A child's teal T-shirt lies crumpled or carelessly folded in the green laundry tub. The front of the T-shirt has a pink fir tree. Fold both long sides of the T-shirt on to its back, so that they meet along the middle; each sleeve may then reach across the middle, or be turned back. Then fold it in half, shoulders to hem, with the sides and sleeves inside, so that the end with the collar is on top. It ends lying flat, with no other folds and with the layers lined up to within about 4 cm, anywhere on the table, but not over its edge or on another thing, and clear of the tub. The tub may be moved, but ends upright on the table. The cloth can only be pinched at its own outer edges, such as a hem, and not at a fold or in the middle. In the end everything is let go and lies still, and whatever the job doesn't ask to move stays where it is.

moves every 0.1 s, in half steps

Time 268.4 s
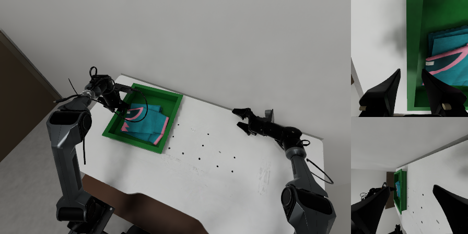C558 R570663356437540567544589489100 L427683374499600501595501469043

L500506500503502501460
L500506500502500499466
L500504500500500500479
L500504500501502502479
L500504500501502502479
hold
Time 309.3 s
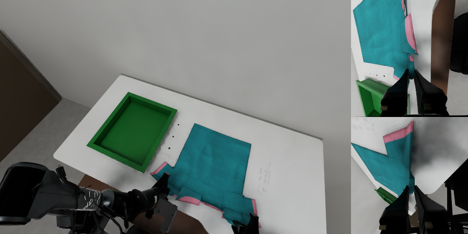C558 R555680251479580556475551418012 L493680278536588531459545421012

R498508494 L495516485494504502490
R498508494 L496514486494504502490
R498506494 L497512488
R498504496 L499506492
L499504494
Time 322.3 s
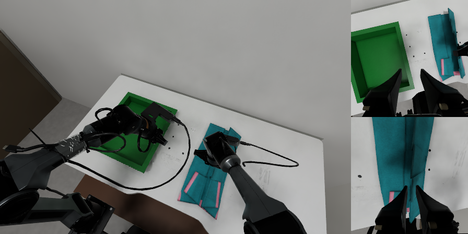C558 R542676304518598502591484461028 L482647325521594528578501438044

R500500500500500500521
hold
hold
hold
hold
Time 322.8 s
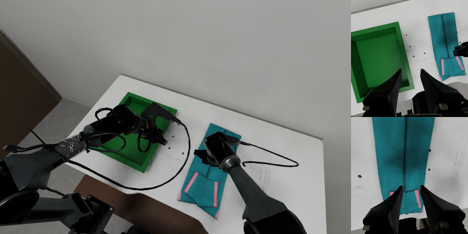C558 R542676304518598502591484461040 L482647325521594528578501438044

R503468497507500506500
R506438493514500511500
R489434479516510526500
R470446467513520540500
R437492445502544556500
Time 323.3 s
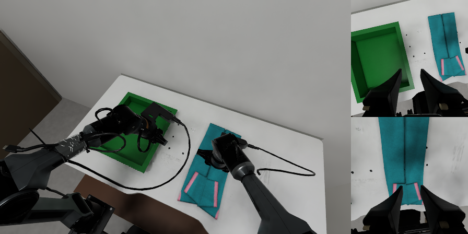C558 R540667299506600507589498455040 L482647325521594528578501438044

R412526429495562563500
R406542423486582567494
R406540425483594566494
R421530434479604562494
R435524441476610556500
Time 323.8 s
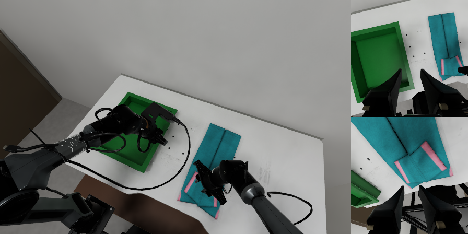C558 R523675281467594502546518413033 L482647325521594528578501438044

R457522451474614546495
R473522457474616540500
R490516472478596529500
R500510485483574521500
R504504498491544510500
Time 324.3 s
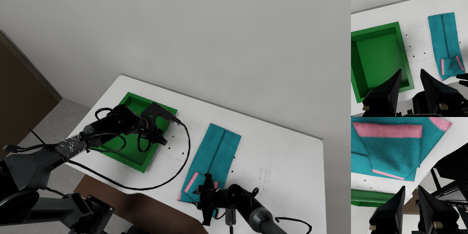C558 R519680272452587513482505402029 L482647325521594528578501438044

R504500505498524505500
R506498508501514502500
R505496507503510501500
R505496507503508501500
R504498505503508501500
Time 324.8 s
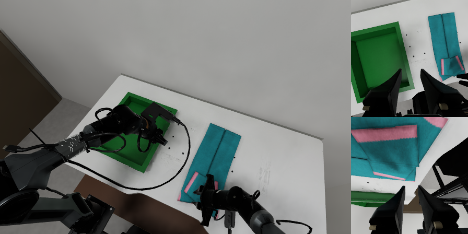C558 R519679272452587515477504403029 L482647325521594528578501438044

R504500505501506502500
R503500503
hold
hold
hold
R491524493500496500500
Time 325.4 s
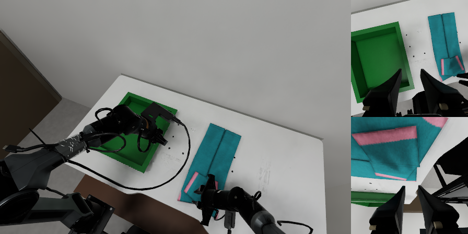C558 R519680273452586516474504404029 L482647325521594528578501438044

R481550486499492498500
R473570483499492498500
R468578486498492496500
R472560490499494498500
R478542494
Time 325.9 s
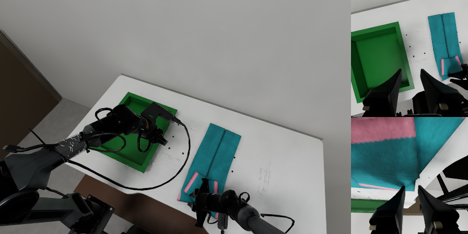C558 R516691271452586516476505403029 L482647325521594528578501438044

R485524496
R491520493
R492518492497496497500
R493518490495496498500
R496518491495496498500
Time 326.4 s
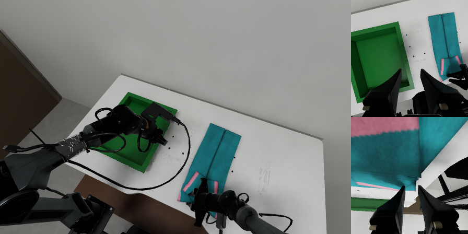C558 R515691272451586517476506403028 L482647325521594528578501438044

R496518491495496498500
R496518491494496496500
R496518491494496496500
R496518491495496498500
R496518491497496497472
R496518491497496497472
R500520489496498495486
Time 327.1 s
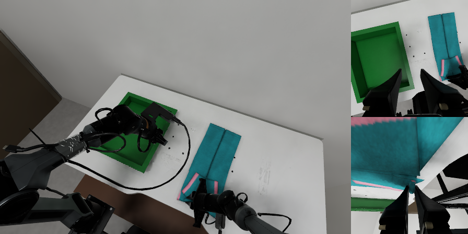C558 R513691271450585515478505403012 L482647325521594528578501438044

R501518493496498495489
R502518495496498495489
R505518496497500497489
R503516497
R502516495
R501516493
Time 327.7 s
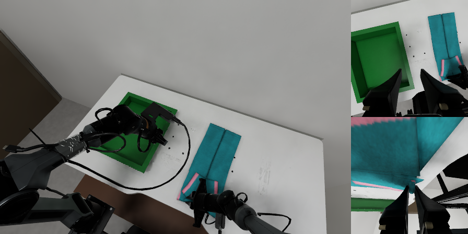C558 R513691271450585515477504403012 L482647325521594528578501438044

R501516493
R502516495
R502516495
R501516493
R501516493
R500476489499500503490
R498436486501504513490
R494384481502506521490
R490348476504506529490
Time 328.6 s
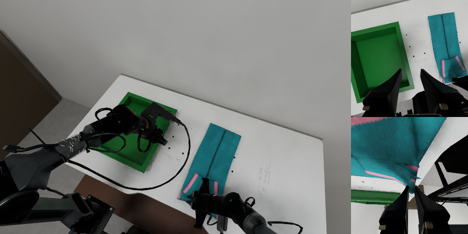C558 R513680271446582521473506404012 L482647325521594528578501438044

R485332470500508530490
R484330463497508528490
R486326469496510526490
R489322481497512523490
R497326493498516520490
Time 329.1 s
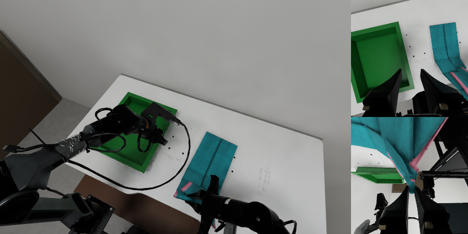C558 R510644268433569528463502407012 L482647325521594528578501438044

R504332498501518517490
R506368499498516512490
R506400499496514506490
R505444496496508502490
R504472494
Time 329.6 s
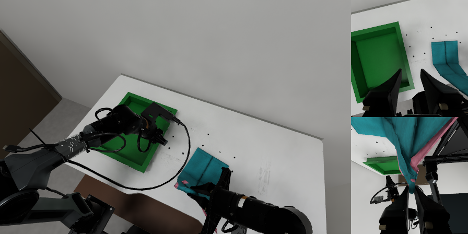C558 R511623269432565534453498412012 L482647325521594528578501438044

R501488493
R499490494
R499488494
R499490494
R500494496
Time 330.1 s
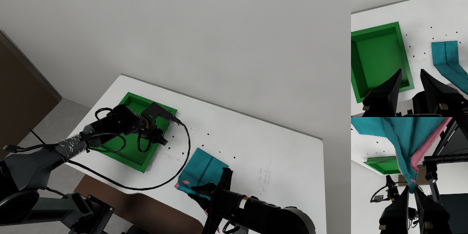C558 R511621268432565534454499411012 L482647325521594528578501438044

R499496498
hold
hold
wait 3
R494532520493502499490
R488564542488502498490
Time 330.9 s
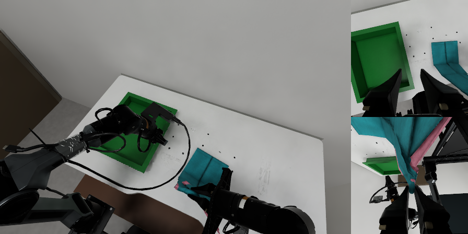C558 R511623269432566533454497411012 L482647325521594528578501438044

R486596574480506498490
R488612593476508500490
R514598607476516506490
R542574621482522510490
R565564629482524514490
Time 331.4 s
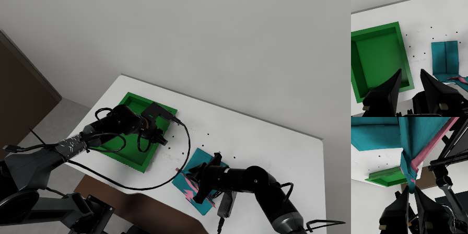C558 R512641285434571525449483416012 L482647325521594528578501438044

R575564627481524517490
R573586612478518519490
R566604596474512520490
R557616580478506519490
R551620572481504517490
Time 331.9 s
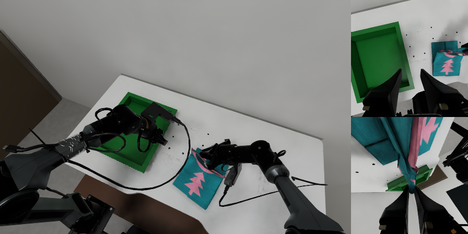C558 R528663311430567524441464428012 L482647325521594528578501438044

R536598552489500514490
R525574537492498512490
R512538519497498508490
R505514507498498505490
R503504501
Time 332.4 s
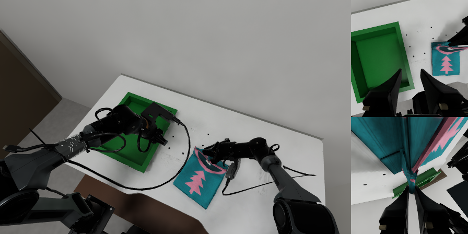C558 R531674317427565521443459429012 L482647325521594528578501438044

R502504499
R503506497
R503508497
R503506497
R502504499
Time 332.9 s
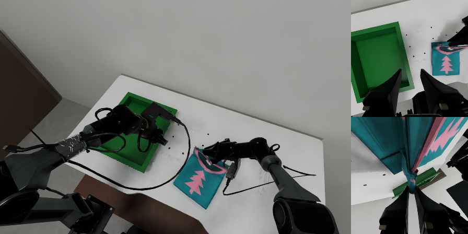C558 R532675317426564520444458429012 L482647325521594528578501438044

hold
hold
hold
hold
hold
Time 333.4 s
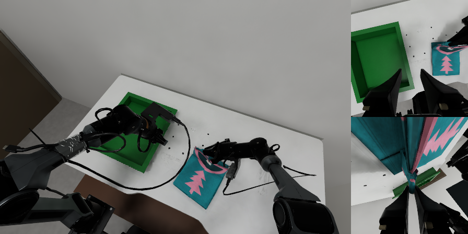C558 R532675317426564520444457429012 L482647325521594528578501438044

hold
R499500498500502500520
R499500498500502500520
R500500500500500500514
hold
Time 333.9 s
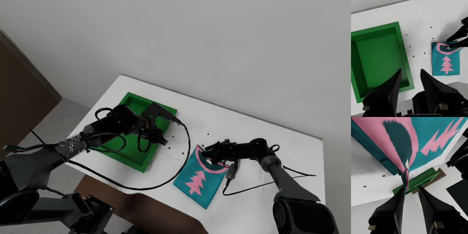C558 R532675317426564520444457429030 L482647325521594528578501438044

hold
hold
hold
R535476505503504497500
R569452507506508493500
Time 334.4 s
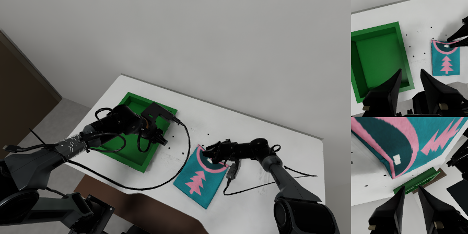C558 R534674317426564521443458430030 L482647325521594528578501438044

R602420488510514489508
R616398467511516486508
R610392437513518484514
R599396418510518483510
R573422427506516484508
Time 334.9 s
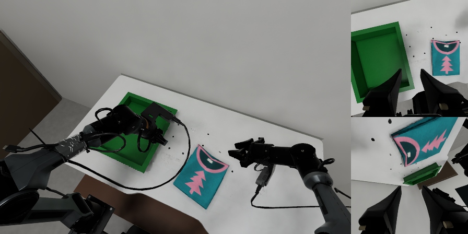C558 R557652310437568538430472434048 L482647325521594528578501438044

R551444443503512488500
R524474465499506494500
R508494479
R501504487
R500506489
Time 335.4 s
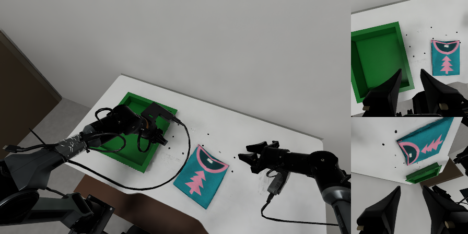C558 R562646305442569542426476437050 L482647325521594528578501438044

R498504490
R499504492
R499504492
R498502496
hold
hold
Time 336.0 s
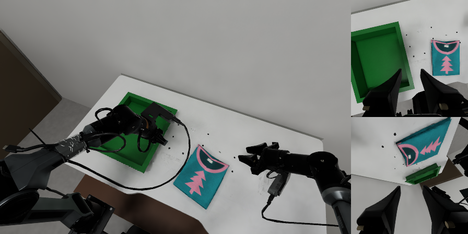C558 R562647304442570541426476437050 L482647325521594528578501438044

hold
hold
hold
hold
hold
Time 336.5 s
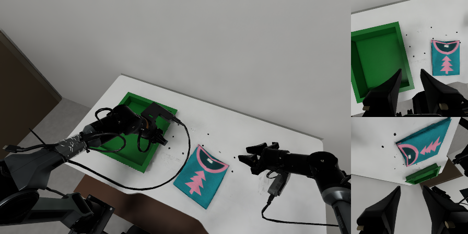C558 R562647304442570541426475437050 L482647325521594528578501438044

hold
hold
hold
hold
hold
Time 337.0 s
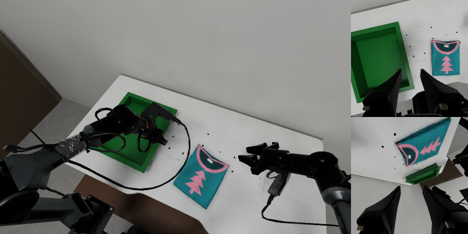C558 R562647304442570541426475437050 L482647325521594528578501438044

done
